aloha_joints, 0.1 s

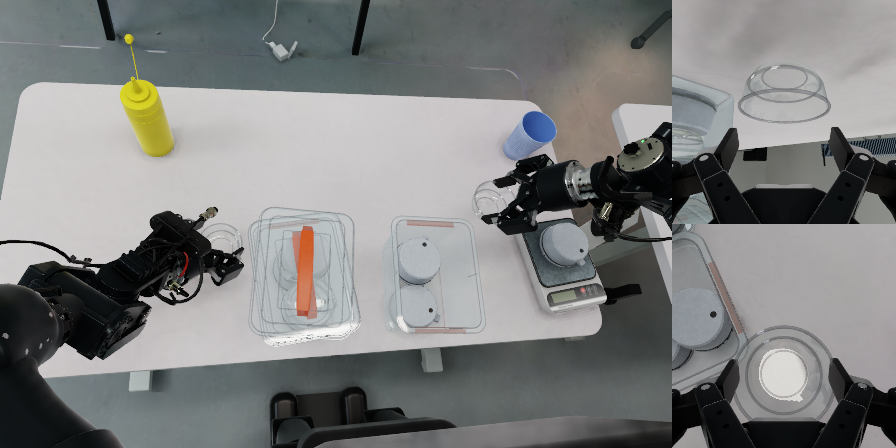R joints 95 -33 -43 70 87 -12 -32, 433 -231 164, 20 36 -91, 88 -47 0, 78. L joints -58 33 35 -64 86 22 -9, 408 255 56, 54 -46 -70, 65 76 -1, 87. Camera 138 200 851, 34 -18 -92, -7 -98 17
[-1.019, 0.581, 0.618, -1.120, 1.498, 0.389, -0.155, 0.99, 1.659, -0.585, -0.752, 1.219, 1.513, -0.206, -0.563, 0.89]

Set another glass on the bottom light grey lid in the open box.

[-1.019, 0.581, 0.618, -1.120, 1.498, 0.389, -0.155, 1.00, 1.704, -0.592, -0.768, 1.318, 1.418, -0.138, -0.593, 0.83]
